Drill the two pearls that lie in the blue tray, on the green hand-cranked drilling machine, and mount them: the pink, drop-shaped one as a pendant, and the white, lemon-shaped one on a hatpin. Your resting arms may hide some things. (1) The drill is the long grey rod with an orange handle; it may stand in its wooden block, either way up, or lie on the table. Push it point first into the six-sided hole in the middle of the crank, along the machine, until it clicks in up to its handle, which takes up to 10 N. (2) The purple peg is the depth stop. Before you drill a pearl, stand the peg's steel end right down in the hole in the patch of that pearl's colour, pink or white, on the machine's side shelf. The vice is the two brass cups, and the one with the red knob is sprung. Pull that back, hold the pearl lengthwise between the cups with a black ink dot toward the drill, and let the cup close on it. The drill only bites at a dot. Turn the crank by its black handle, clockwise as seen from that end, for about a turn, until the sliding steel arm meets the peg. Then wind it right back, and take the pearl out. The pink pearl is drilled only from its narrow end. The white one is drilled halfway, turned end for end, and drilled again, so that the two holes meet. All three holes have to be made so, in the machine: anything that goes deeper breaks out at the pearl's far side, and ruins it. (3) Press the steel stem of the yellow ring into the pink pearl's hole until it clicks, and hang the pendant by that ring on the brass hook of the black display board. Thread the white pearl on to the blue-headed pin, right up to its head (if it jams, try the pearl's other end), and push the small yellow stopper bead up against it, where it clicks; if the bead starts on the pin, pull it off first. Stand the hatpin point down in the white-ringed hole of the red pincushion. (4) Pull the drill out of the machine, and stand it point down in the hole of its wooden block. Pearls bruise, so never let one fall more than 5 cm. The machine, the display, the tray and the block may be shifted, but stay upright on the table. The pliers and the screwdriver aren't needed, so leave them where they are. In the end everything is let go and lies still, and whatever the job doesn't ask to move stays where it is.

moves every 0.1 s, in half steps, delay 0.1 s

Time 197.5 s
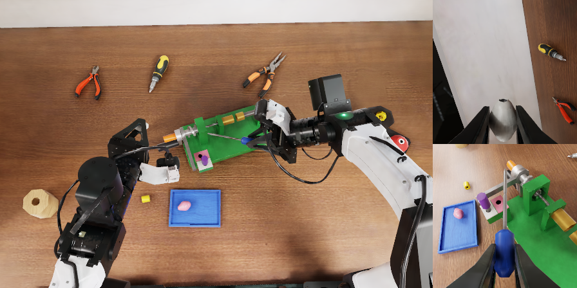C569 R514678321416554504517519597015 L463660322519529594482595475021

R402436498489470525490
R425454493491480520490
R448468487490486516490
R458476489490490513490
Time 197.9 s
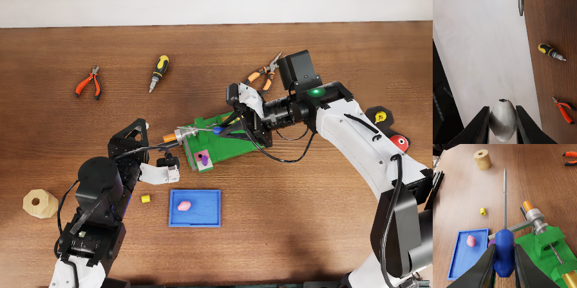C569 R500669322412548491502521598015 L463660322519529594482595475021

R465480490489490511490
R468484490490492510490
R470484490490492510490
R470484490491492508490
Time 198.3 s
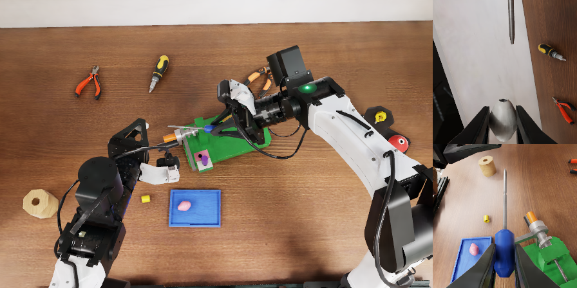C569 R496667322412546488499523597015 L463660322519529594482595475021

R470484490493492510490
R472486489493492510490
R477488489491492508490
R483490491493494507490
